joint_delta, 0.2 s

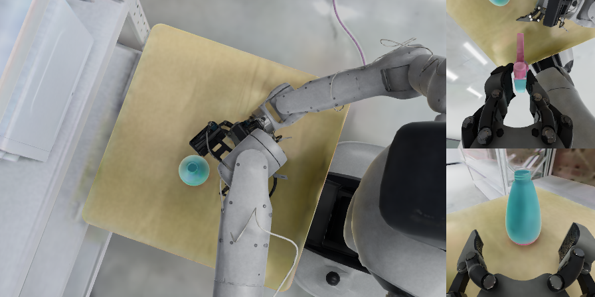R joints -74 -66 50 -72 -76 -22 -26, 434 -13 84, 60 80 -1, 80 -60 0, 120. L joints -23 -69 2 -99 -15 49 -88, 348 22 339, 0 0 -100, -47 -88 0, 16. Camera 382 109 1452, 2 -11 -99, -95 -31 1

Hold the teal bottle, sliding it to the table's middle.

R502499499504499499499501 L499501501499499503502484
